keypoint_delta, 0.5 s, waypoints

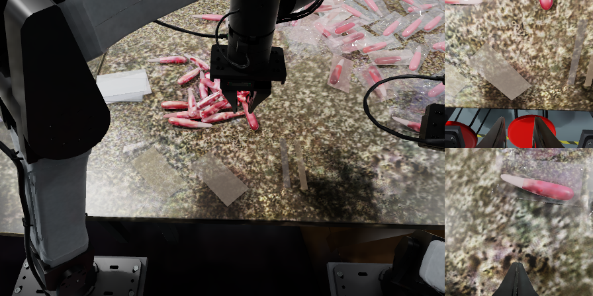R 364 452 315, 11 87 48, 97 1 -23, 0. L 26 375 326, -4 100 -5, 100 4 -2, 22. Camera 546, -1 84 54, 100 2 0

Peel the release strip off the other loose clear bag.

R500500500500502498500501498 L491480495513500508504502509
